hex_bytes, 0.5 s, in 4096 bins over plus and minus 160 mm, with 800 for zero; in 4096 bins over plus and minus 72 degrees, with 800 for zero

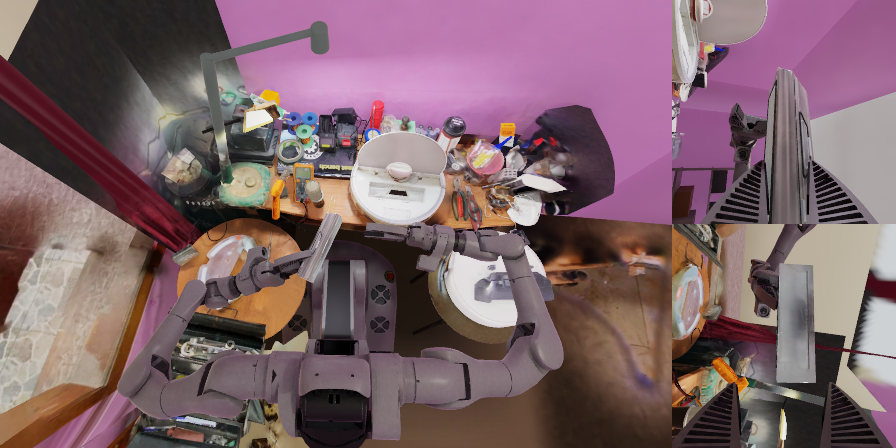R 93 964 347, -99 1 16, -3 -99 -13, 89. L -80 973 268, 90 -36 24, -38 -92 7, 42. Camera 1407, -1 93 36, 100 1 0

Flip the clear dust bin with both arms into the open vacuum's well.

A5286FA687D493285540A8007F57FB800800800FFF
